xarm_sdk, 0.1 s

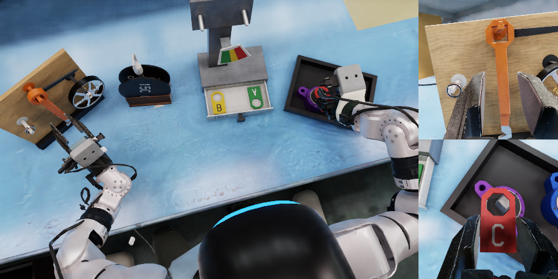R 294 -294 85, 63 1 -78, 1 -100 -1, 33. L 350 297 141, 82 48 31, 53 -84 -10, 28. Camera 80 40 720, 27 -6 -96, -23 -97 0
right.set_servo_cartesian([293.5, -294.0, 84.7, -179.5, -38.8, 0.4])
right.set_gripper_position(340)
left.set_servo_cartesian([350.0, 297.2, 140.8, -17.8, -71.1, -131.2])
left.set_gripper_position(294)

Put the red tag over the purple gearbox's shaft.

right.set_servo_cartesian([298.9, -306.9, 89.7, -180.9, -39.9, 0.4])
right.set_gripper_position(0)
left.set_servo_cartesian([350.0, 297.1, 140.8, -17.6, -71.2, -131.4])
left.set_gripper_position(296)
